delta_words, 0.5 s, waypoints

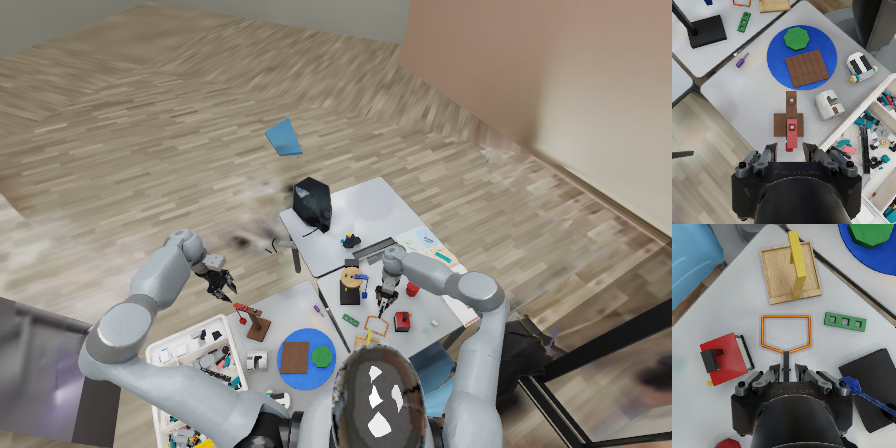R 209 1226 557, -7 98 -17, -93 0 37, 23. L -361 1028 505, 25 96 -8, -28 0 -96, 37. Camera 1292, 1 77 64, 100 -1 0

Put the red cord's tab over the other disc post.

R left 1 tipaway 0 open 2 L left 5 up 1 near 2 tipaway 0 open 1
